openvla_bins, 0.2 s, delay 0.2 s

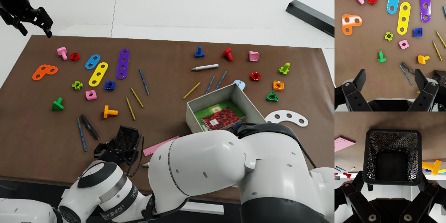R -165 121 847, 23 -39 89, -97 -18 17, 88. L -440 -260 754, 3 48 88, 99 12 -10, 87. Camera 847, -2 -51 -86

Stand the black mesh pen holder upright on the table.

128 128 128 129 129 128 255 128 128 128 128 128 128 254
